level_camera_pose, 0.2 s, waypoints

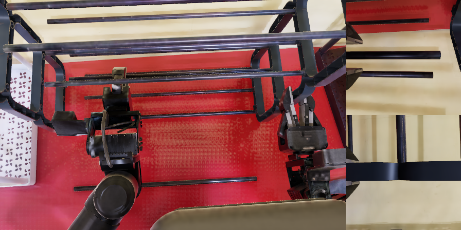R 259 643 192, -5 -1 100, 100 4 5, 23. L -122 716 255, -5 54 84, -2 -84 54, 35. Camera 902, 0 97 22, 100 0 0
R565661298495499600600504505023 L469679314495554584498416554035

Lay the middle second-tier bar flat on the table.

R565661298495499600600504505000 L469679314495554584498416554000
